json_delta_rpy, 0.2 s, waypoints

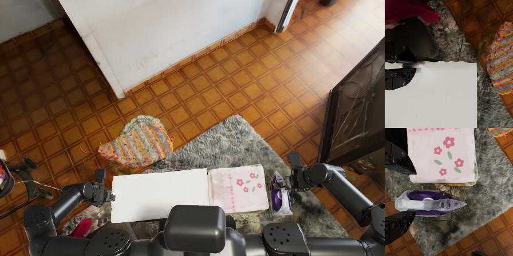R 242 -448 198, 1 0 -100, -3 -100 0, 69. L 252 469 41, 1 0 -100, 3 -100 0, 9. Camera 68 -5 1410, 40 0 -92, -5 -100 -2

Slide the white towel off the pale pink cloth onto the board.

{"right": {"position": {"x": 0.2, "y": 0.1, "z": -0.2}, "rotation": {"roll": 0.0, "pitch": 0.1, "yaw": 0.0}, "grip": 0.67}, "left": {"position": {"x": -2.0, "y": 12.4, "z": -7.0}, "rotation": {"roll": 0.2, "pitch": 0.2, "yaw": 0.0}, "grip": 0.00}}
